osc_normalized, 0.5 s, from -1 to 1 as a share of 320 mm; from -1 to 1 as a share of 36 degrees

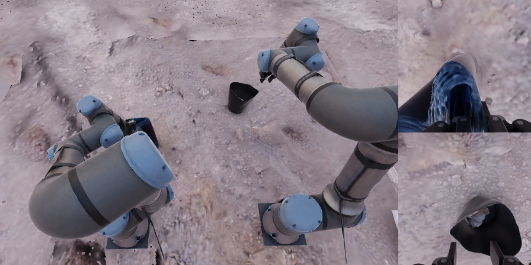R 617 -309 255, 11 24 -96, -20 96 22, 42. L 376 331 160, 15 -17 -97, -63 75 -23, 14. Camera -143 7 1046, 52 1 -86, -2 -100 -2

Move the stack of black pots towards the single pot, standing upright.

[0.000, 0.000, 0.000, 0.000, 0.000, 0.000, 0.04, 0.000, 0.000, 0.064, 0.000, 0.000, 0.000, 1.00]
